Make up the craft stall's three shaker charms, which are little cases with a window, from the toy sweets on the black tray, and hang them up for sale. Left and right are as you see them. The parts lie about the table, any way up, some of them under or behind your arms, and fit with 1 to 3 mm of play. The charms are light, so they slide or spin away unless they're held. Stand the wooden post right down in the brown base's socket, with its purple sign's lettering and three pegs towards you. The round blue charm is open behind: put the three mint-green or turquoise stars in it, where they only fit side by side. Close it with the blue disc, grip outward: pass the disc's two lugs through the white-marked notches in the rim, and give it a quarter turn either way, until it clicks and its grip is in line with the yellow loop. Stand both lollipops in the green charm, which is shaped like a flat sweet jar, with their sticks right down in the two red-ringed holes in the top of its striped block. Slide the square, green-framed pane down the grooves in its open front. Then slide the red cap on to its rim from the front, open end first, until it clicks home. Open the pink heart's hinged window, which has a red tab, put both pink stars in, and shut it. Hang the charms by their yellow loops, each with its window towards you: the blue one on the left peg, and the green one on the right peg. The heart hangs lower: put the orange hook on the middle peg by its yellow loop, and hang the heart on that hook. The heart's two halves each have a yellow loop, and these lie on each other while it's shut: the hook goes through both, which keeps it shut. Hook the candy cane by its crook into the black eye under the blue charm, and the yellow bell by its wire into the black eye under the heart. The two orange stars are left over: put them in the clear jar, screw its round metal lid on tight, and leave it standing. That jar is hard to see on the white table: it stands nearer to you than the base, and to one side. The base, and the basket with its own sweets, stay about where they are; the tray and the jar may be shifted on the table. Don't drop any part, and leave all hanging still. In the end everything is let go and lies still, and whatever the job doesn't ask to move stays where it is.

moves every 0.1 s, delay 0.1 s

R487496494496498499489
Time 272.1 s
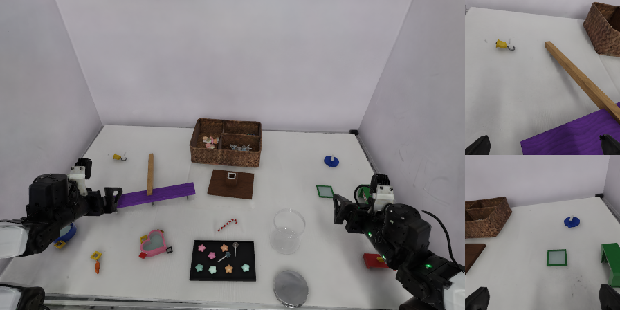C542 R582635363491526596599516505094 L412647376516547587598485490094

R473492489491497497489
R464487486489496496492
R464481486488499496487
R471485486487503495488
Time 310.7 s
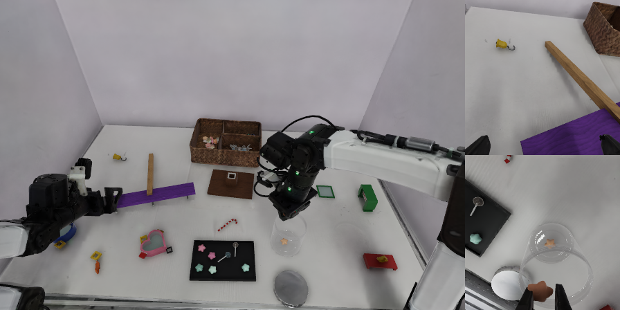C542 R538642351493600505577502564017 L412647376516547587598485490094

R513514502
R511513502
R508512501
R504511501
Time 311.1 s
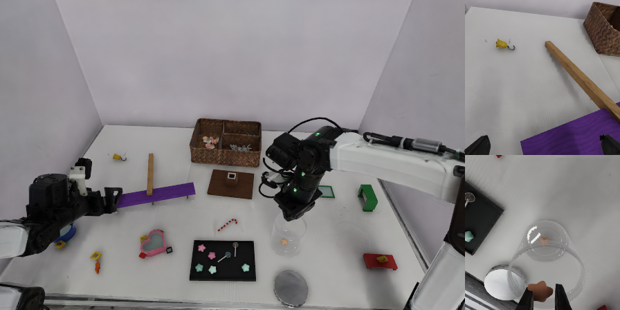C542 R541643352493600505577502564017 L412647376516547587598485490094

R503511500
R503511500
R503511500
R503510500
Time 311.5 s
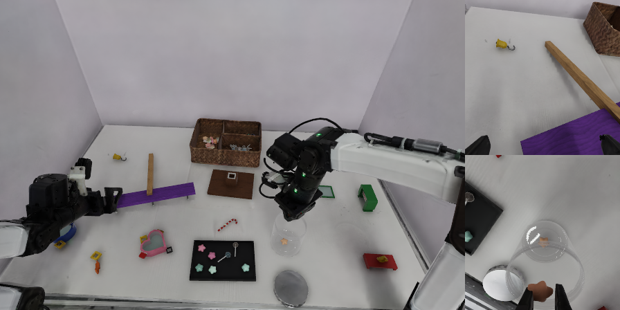C542 R541644352493600505576502565017 L412647376516547587598485490094

R502507500
R501505501
R501504500
R501504500
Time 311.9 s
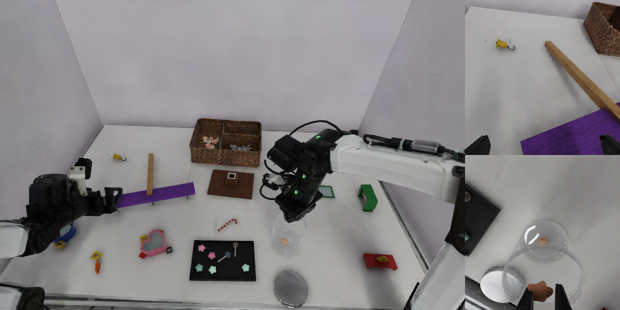C542 R541644352493600506576502565017 L412647376516547587598485490094

R501504499
R501503500
R501503500
R501503500
R500502500
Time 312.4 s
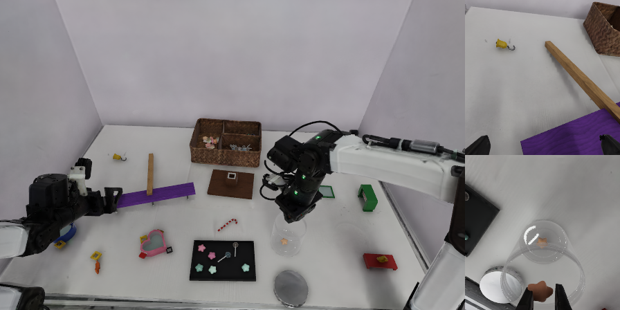C542 R541645352494600505576502565017 L412647376516547587598485490094

hold
hold
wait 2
R501507496501499500500
R502514493
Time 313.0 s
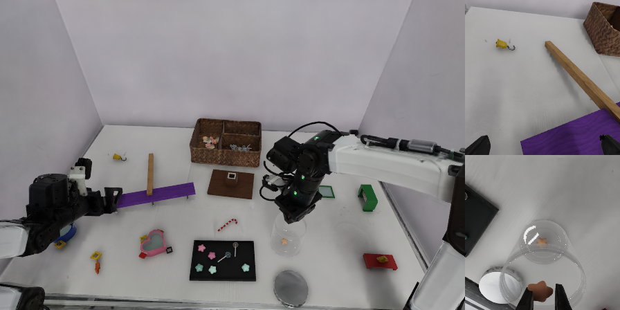C542 R541646352494600505576502565017 L412647376516547587598485490094

R503520492
R500517496
R496513501504499502500
R494512503504499503500
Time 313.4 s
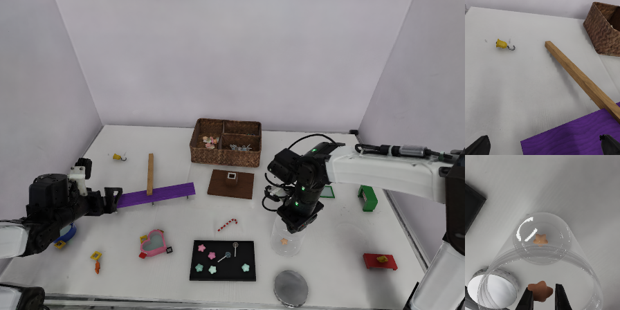C542 R544654349497600502576501564017 L412647376516547587598485490094

R494512503504499502500
R495511502503499502500
R495510502503499502500
R495507501
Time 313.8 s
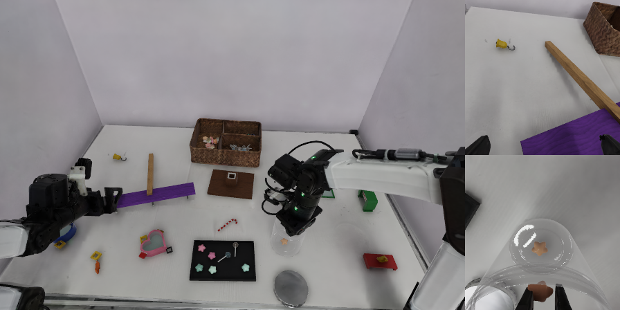C542 R544657350495600504576501564017 L412647376516547587598485490094

R496508501
R496508500
R497510500
R498511499
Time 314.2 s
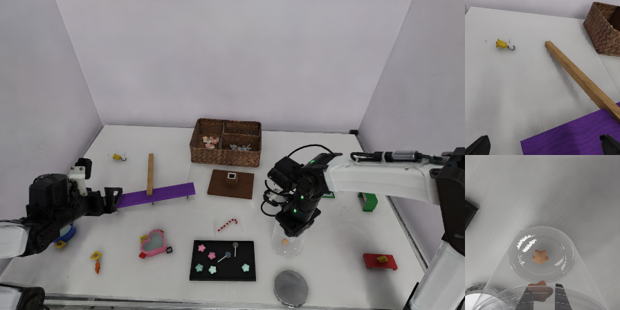C542 R543660350494600505576501565017 L412647376516547587598485490094

R498508499
R498504499
R499504498
R499504497
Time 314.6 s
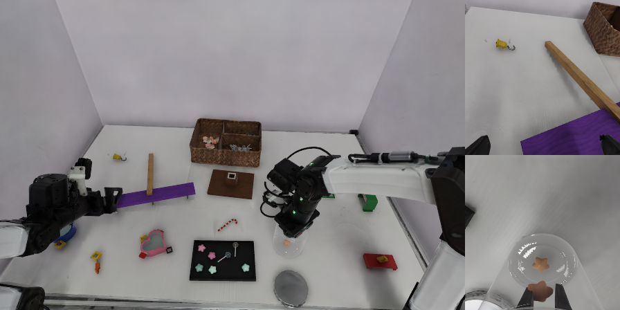C542 R543661351494600506576501565017 L412647376516547587598485490094

R499504497
R499503497
R499503496
R500503496
R500503497
R500503497
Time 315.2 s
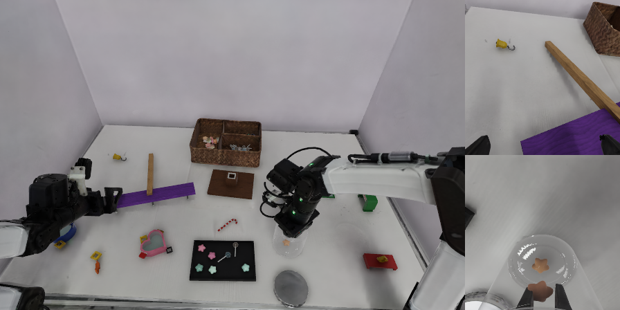C542 R543661351494600507576500565017 L412647376516547587598485490094

R500503497
R500503497
R500503496
R500503496
R500503497498500499514
R500503497498500499505
R500503496
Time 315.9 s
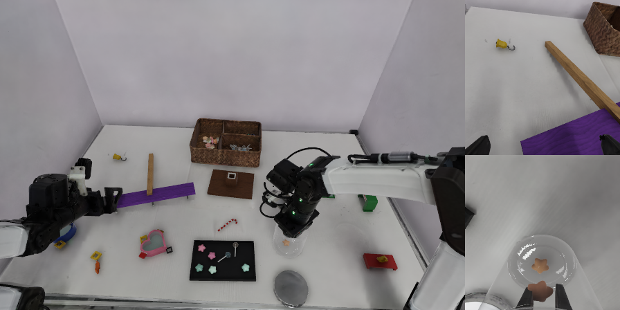C542 R543660351494600508576500565019 L412647376516547587598485490094

R500504496
R500504496
R500504496
R500504496
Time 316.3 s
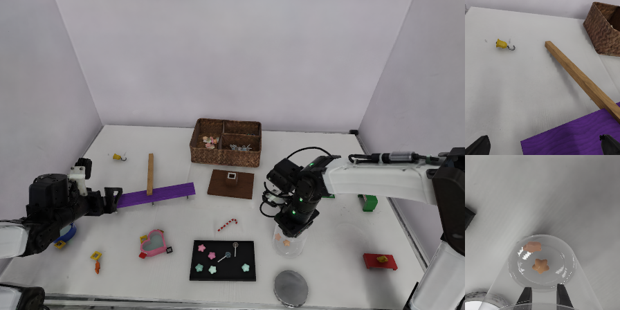C542 R543660351494600508576500565019 L412647376516547587598485490094

R500504496
R500504496
R500504496
R500504496
R500504496
R500504496
R500504496
R500504496
R500504496
R500504496
R500504496
R500504496
R500493496
R500482496
R500472496
R500462497
R498455500
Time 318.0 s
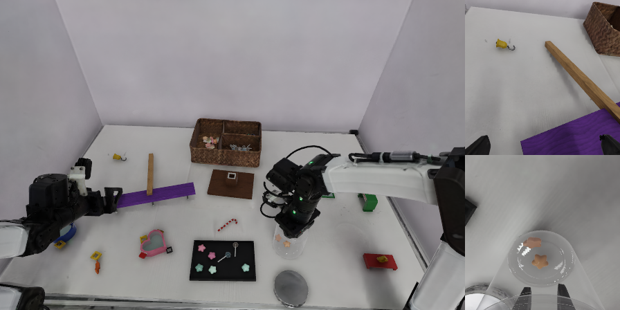C542 R543658350496600505576500566021 L412647376516547587598485490094

R498450502
R499458501501501503500
R499467500502501503500
R501476499502501503500
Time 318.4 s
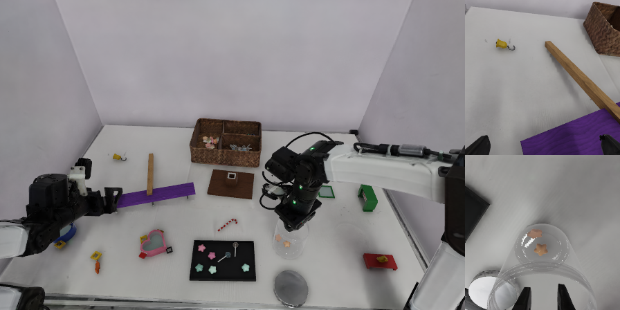C542 R543651350498600504575499566021 L412647376516547587598485490094

R499478501502501503500
R497479502503501504500
R497479503503501504500
R496480504503501504500
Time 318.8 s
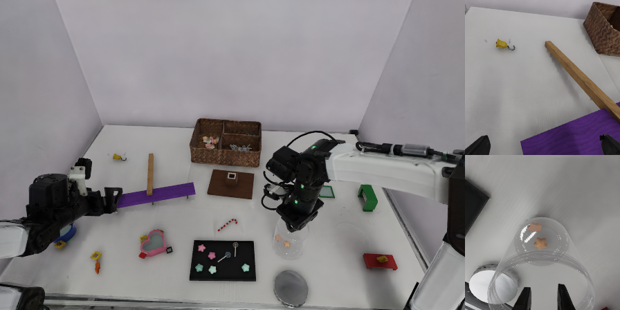C542 R544650349498600503575499566021 L412647376516547587598485490094

R496486503502501504500
R498494501
hold
R501503500
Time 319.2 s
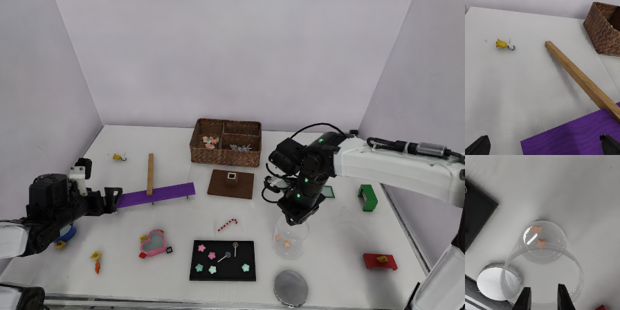C542 R543645350495600506575500566021 L412647376516547587598485490094

R501503500
R500503500
R500503500
R500503500
R500503500
R500503500
R500503500
R500502500
R499490482499503498519
R497477464497506497518
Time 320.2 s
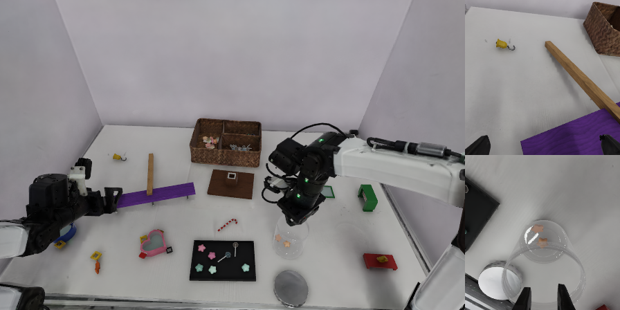C542 R543645350494600506576501565028 L412647376516547587598485490094

R498482452496508497529
R499488448497509497519
R502497456498510498512
R506517462497510496519
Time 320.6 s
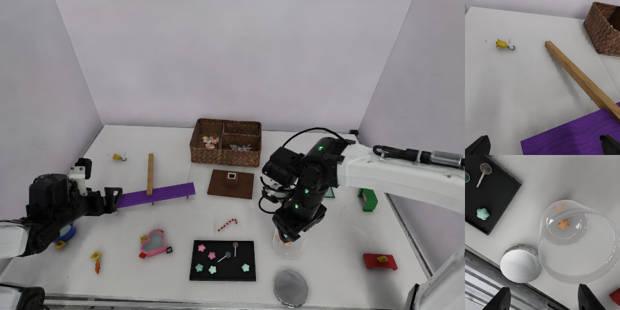C542 R540641335496600503579501561057 L412647376516547587598485490094

R505530469497510496519
R503535474498509497512
R498525484500507500500
R495521489501505502518
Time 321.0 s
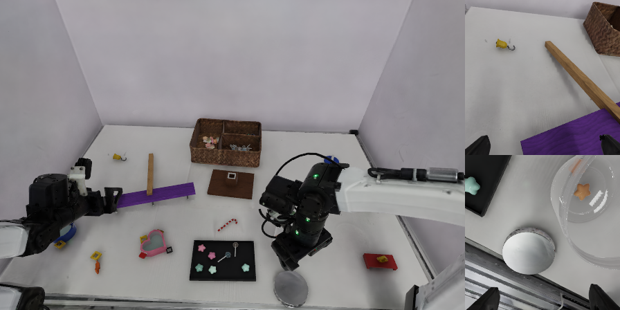C542 R542650326502600499583499556076 L412647376516547587598485490094

R494518492501504503518
R497520491501503501511
R497518492
R497515494501502501500
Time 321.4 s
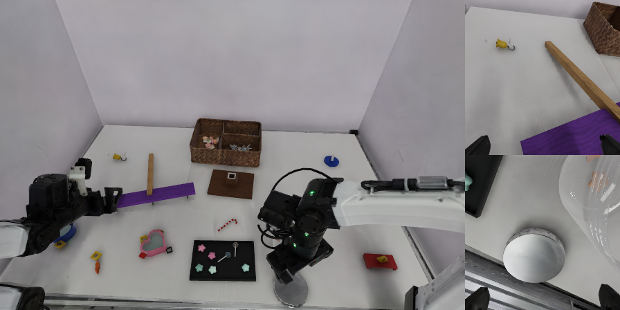C542 R542656323501600499585500553093 L412647376516547587598485490094

R498513495
R499513495
R500512495500501499500
R500512494
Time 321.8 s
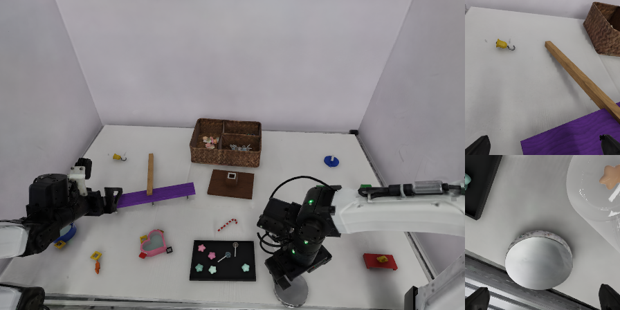C542 R541659322499600500586501551093 L412647376516547587598485490094

R501513494
R502511495
R502509497
R502506498
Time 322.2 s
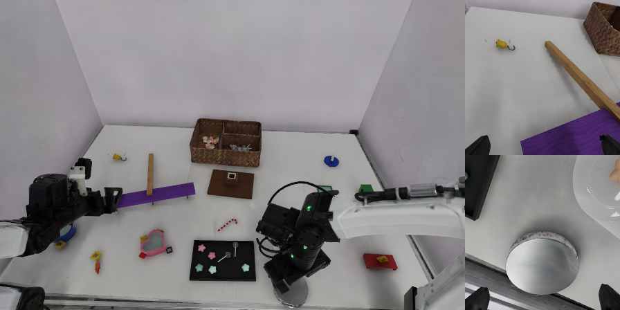C542 R540661321499600500586501551093 L412647376516547587598485490094

R502505498
R503505497
R503505497
R503505498
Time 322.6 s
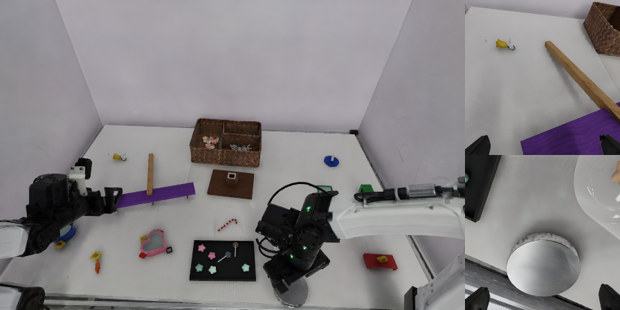C542 R540661320500600500586500551093 L412647376516547587598485490094

R502503499
hold
hold
hold
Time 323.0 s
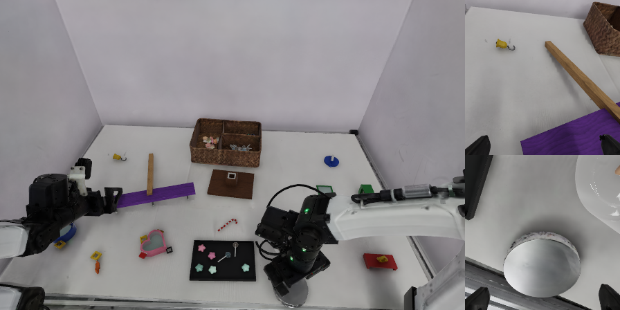C542 R541662320501600499586500551093 L412647376516547587598485490094

R501505498500501500500
R501511496
R501510497
R500510498
R498509500
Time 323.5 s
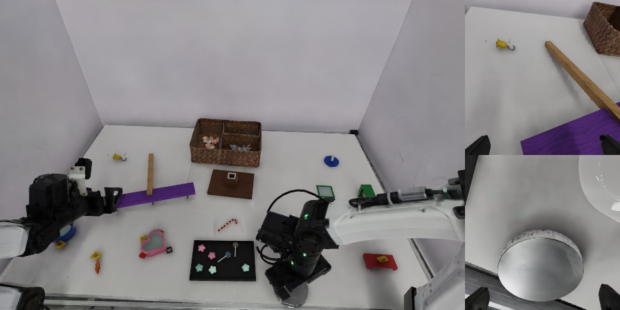C542 R542665319502600498586499551093 L412647376516547587598485490094

R498510499
R498508500
R498507500
R498507501
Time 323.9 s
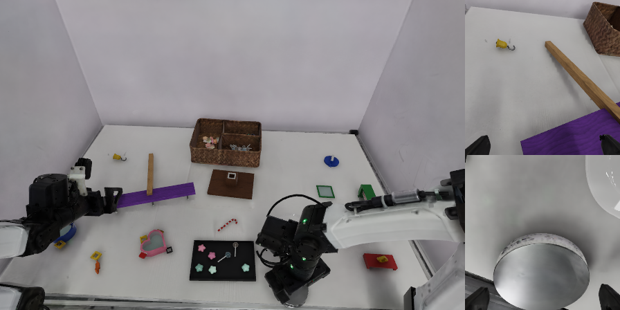C542 R542668318502600499586499550093 L412647376516547587598485490094

R499508501
R499509501
R498506501
R498503501
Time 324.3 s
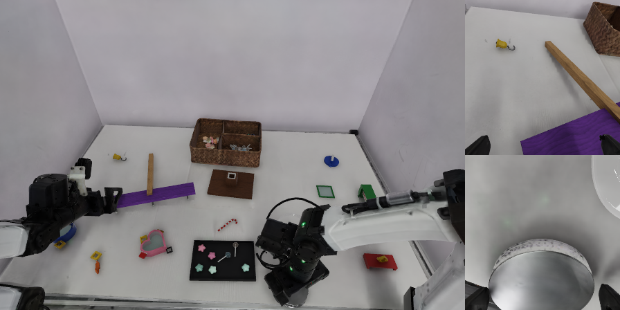C542 R542671318502600499586499550093 L412647376516547587598485490094

R498501501
hold
hold
hold
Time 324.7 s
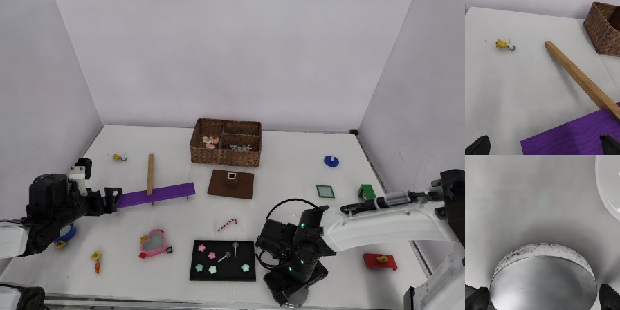C542 R541671318501600499586500550093 L412647376516547587598485490094

hold
R500500500500500499480
R500500500500500500480
R500500500500500500487
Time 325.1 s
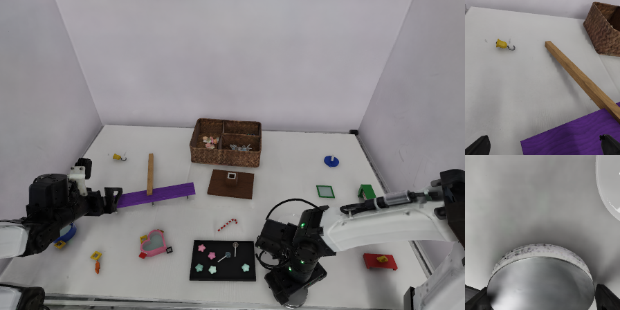C542 R541671318501600499587500550086 L412647376516547587598485490094

R500500500500500500488
R500500500500500500488
hold
R500490500
R500480500
R500470500
R498461501
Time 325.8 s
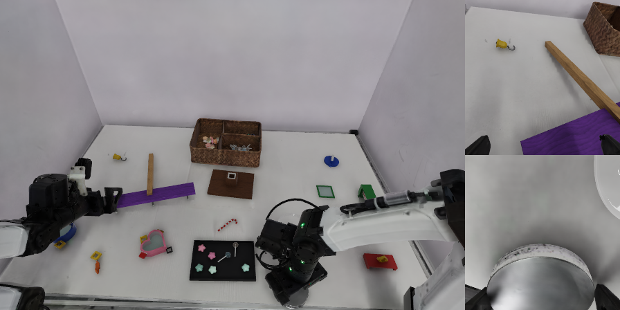C542 R543670318503600498587498550086 L412647376516547587598485490094

R495465503
R496475502
R499485501
R500489500
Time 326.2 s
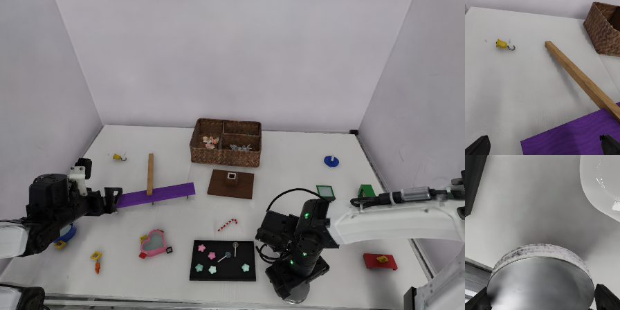C542 R542664318502600498587499550086 L412647376516547587598486490094

R497489501
R496489502
R495490503
R496492502
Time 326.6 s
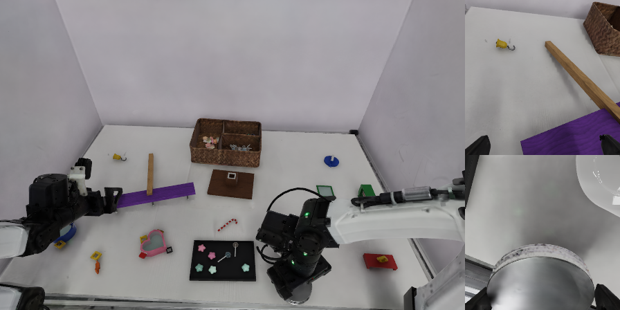C542 R542662318502600499587499550086 L412647376516547587598486490094

R498495501
R499499501
hold
hold
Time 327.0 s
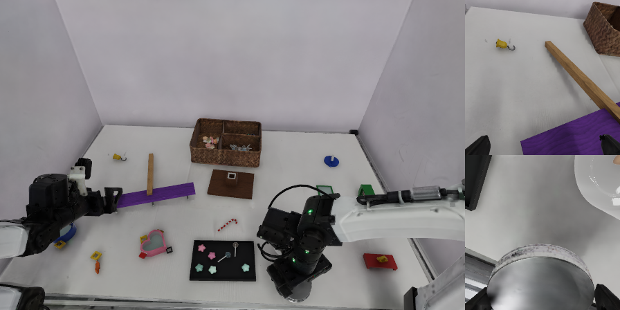C542 R542661318501600499587500550086 L412647376516547587598486490094

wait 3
R502486498502493501490
R503471496504485502490
R506456505506479503490
R508448515508475504490
R512451532508475502490
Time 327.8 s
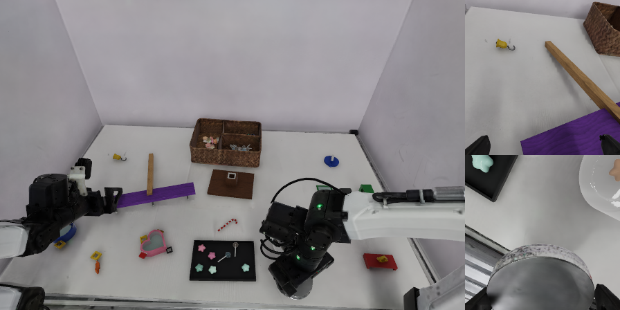C542 R540652318496600502580502559086 L412647376516547587598486490094

R516457544507475499490
R516467547506477497490
R514475543505478497490
R511484535503480496490
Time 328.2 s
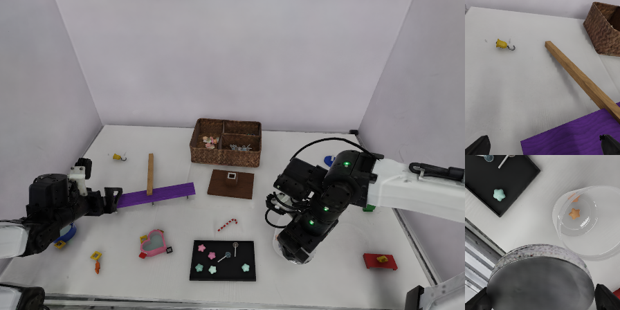C542 R542635334488599510567500574086 L412647376516547587598486490094

R508494523501484495490
R506495520500487496490
R504496517500489497490
R504495519500491499490
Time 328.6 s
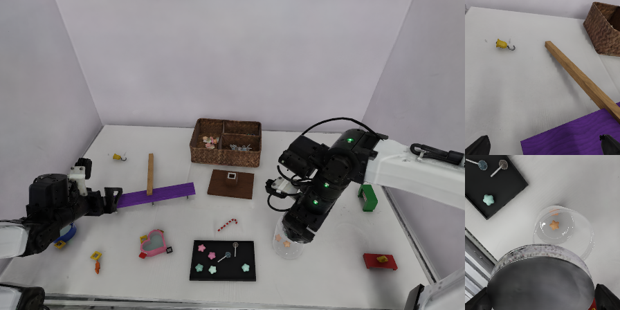C542 R544632341490599511558497581086 L412647376516547587598486490094

R503496517500492499490
R502498513500493499490
R501499510500494499490
R501500509499495499490
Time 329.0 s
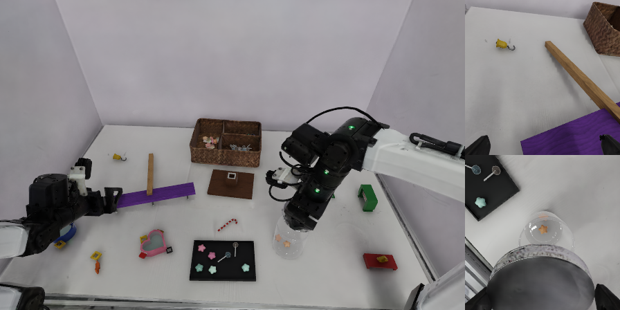C542 R544630346490599512554495584086 L412647376516547587598486490094

R501500510499495500490
R501500510499496500490
R500501509499496500490
R499501506499496500490
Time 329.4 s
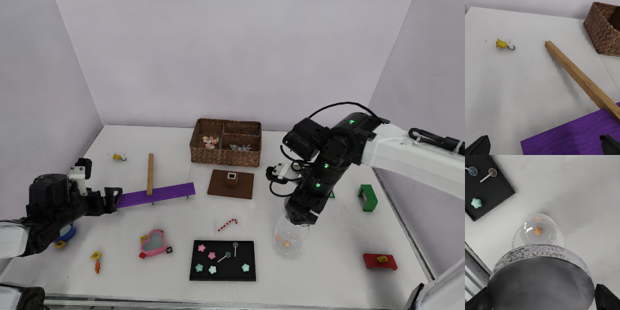C542 R545629349490599513553494585086 L412647376516547587598486490094

R499502503498497500490
R499503502498498500490
R499504501
R499504501
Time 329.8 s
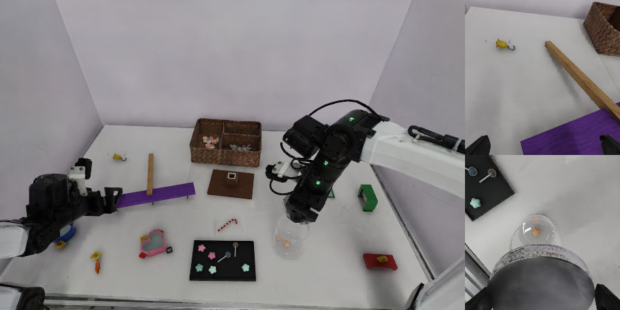C542 R545628349490599513551494586086 L412647376516547587598486490094

R499504501
R499503501
R499502501
hold
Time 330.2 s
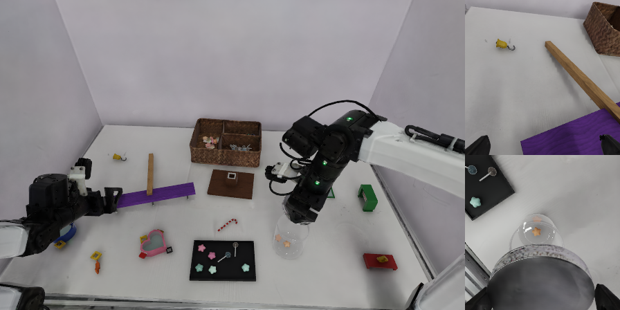C542 R545629349490599511551496586086 L412647376516547587598486490094

hold
hold
R499510498
R499519495501499500490
R500528494
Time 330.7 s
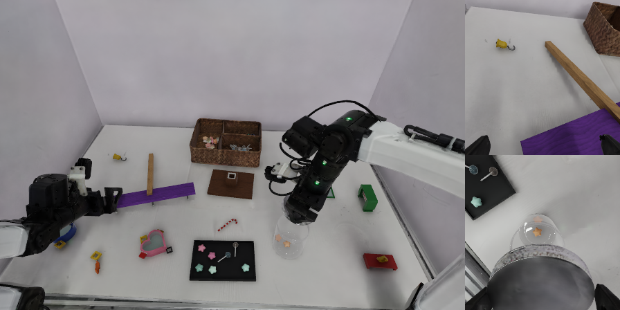C542 R545630350489599511550496586086 L412647376516547587598486490094

R501530492
R500519496
R497513498503500503490
R497511498503500503490
